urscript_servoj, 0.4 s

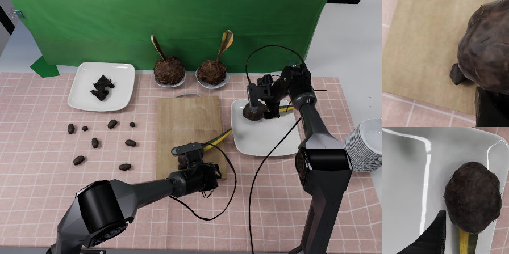R joints 1 124 -112 10 64 -101, 511 -248 102, 28 15 -95, 94 15 30, 90. L joints -62 117 -81 30 57 -94, 280 -12 37, 39 13 -91, 29 -96 -1, 14. Camera -28 0 863, 50 -1 -87, 2 -100 2
servoj([0.0155, 2.1717, -1.9603, 0.1817, 1.1239, -1.7676]) # right
rq_move(24) # right
servoj([-1.0749, 2.0410, -1.4109, 0.5260, 0.9939, -1.6332]) # left
rq_move(218) # left

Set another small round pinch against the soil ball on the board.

rq_move(22) # right
servoj([-1.0745, 2.0356, -1.4130, 0.5305, 0.9834, -1.6347]) # left
rq_move(255) # left
